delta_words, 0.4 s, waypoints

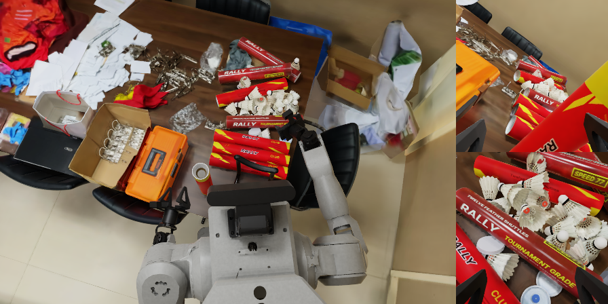R 250 1357 565, -39 64 66, 82 -10 57, 80. L -219 1291 238, 19 8 98, 79 -60 -10, 89. Camera 1575, -1 95 30, 100 1 0

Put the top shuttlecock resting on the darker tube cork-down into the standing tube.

R left 23 down 68 away 83 tipnear 10 ccw 10 tipleft 1 open 1 L right 41 down 24 near 19 tipaway 8 cw 11 tipleft 21 open 1
